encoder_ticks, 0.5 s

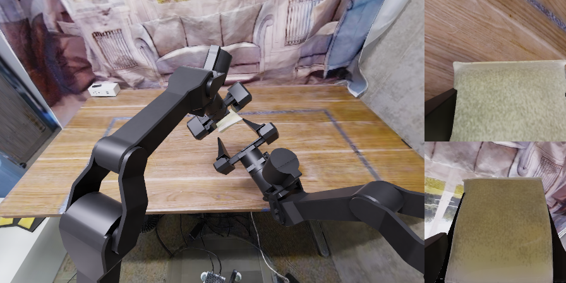R joints 29 108 43 73 4 147, 445 -23 191, 90 41 13, -28 80 -52, 85. L joints -26 124 123 -51 2 -54, 502 -5 192, 54 -30 -78, 30 -80 52, 62. Camera 67 43 546, 69 -1 -72, -4 -100 -2
2372,3282,2540,2877,2095,3724,85,1752,3458,3450,1469,2070,1435,62

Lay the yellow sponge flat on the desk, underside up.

2280,3085,2431,2696,2075,3480,85,1739,3474,3380,1589,2022,1557,54
